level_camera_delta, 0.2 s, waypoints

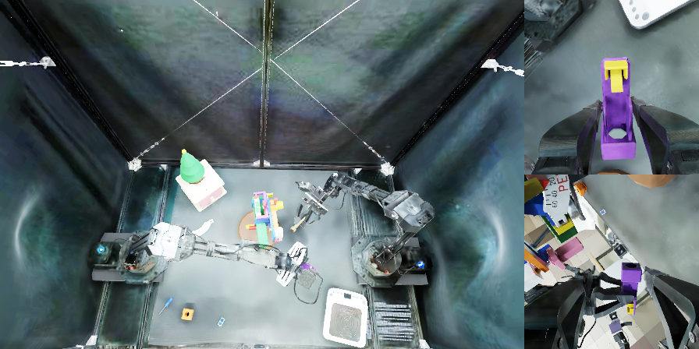R 166 1096 328, -65 42 -63, 57 82 -3, 50. L 179 1116 172, 63 78 0, -47 39 -79, 27. Camera 1256, 2 90 44, 100 -2 0

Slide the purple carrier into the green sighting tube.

R505515444491487494501 L500500500500499499473
